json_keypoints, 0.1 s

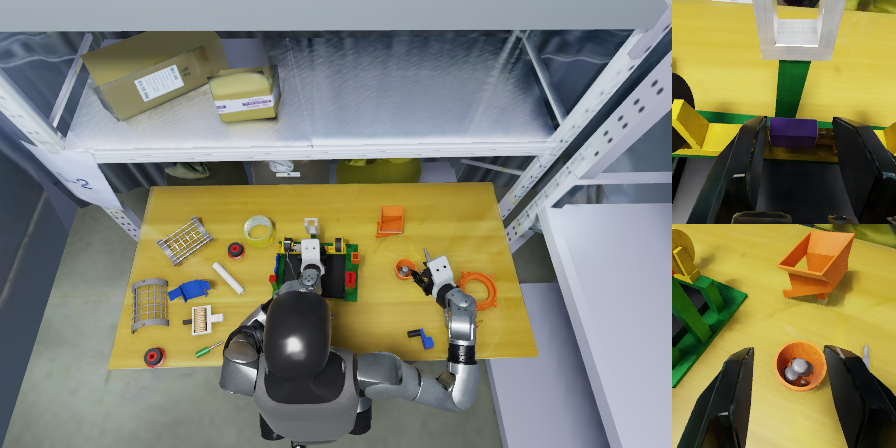R 276 -281 176, 76 40 -51, 45 -89 -3, 38. L 372 3 95, 88 -5 -48, -1 -100 8, 38. Camera -82 -38 1116, 46 -2 -89, 0 -100 2
{"right": {"points": [184.6, -329.5, 237.8, 262.7, -255.5, 177.4, 288.7, -307.3, 175.4]}, "left": {"points": [266.7, 8.4, 152.0, 371.6, -26.1, 96.8, 372.2, 31.8, 92.3]}}

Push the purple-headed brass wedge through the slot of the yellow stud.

{"right": {"points": [171.8, -340.5, 233.0, 243.7, -266.7, 162.6, 272.0, -328.8, 159.5]}, "left": {"points": [245.5, 9.4, 165.0, 350.6, -24.7, 110.3, 351.2, 32.1, 105.6]}}
